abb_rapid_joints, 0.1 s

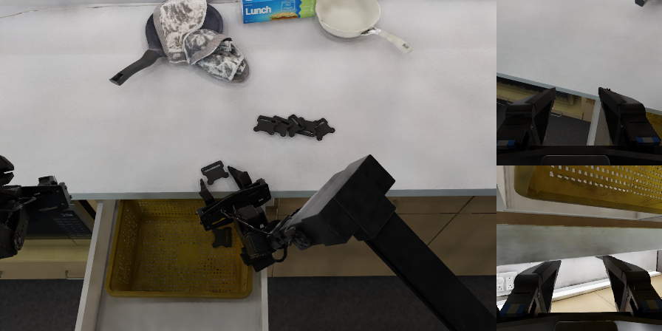R joints 50 66 5 26 -49 170, 440 92 11, 82 41 -40, -46 89 -2, 59. L joints 23 24 57 11 -46 -3, 370 417 123, 78 19 -59, 23 -97 0, 58. Camera -15 15 845, 50 1 -87, -1 -100 -2
T_ROB_R: MoveAbsJ [50.0,66.0,5.4,25.6,-49.4,170.1], vmax, fine, tool0;
T_ROB_R: g_MoveTo 59.3;
T_ROB_L: MoveAbsJ [23.2,24.1,56.6,10.5,-46.3,-2.8], vmax, fine, tool0;
T_ROB_L: g_MoveTo 58.4;

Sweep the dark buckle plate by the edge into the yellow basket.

T_ROB_R: MoveAbsJ [50.0,59.5,10.3,26.7,-45.4,164.1], vmax, fine, tool0;
T_ROB_R: g_MoveTo 60.7;
T_ROB_L: g_MoveTo 59.0;
